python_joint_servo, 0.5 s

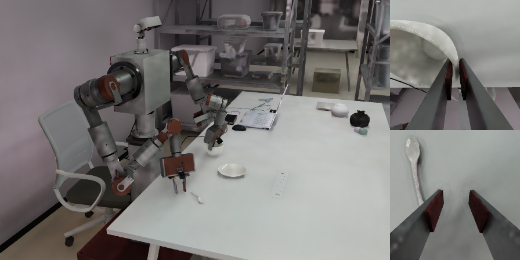R joints 110 -92 -123 -113 -7 128 73, 272 -202 40, 18 -19 -96, -72 -70 1, 35. L joints -109 -81 151 -119 -41 134 -68, 263 277 60, -30 20 -93, -26 -96 -12, 9. Camera 859 -1614 889, -32 88 -34, 94 34 0
right.servo_j([1.928, -1.603, -2.142, -1.972, -0.121, 2.236, 1.277])
right.gripper.move(0.035)
left.servo_j([-1.895, -1.417, 2.642, -2.072, -0.716, 2.335, -1.183])
left.gripper.move(0.009)

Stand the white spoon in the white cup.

right.servo_j([2.049, -1.715, -2.147, -1.801, -0.135, 2.216, 1.270])
right.gripper.move(0.045)
left.gripper.move(0.000)
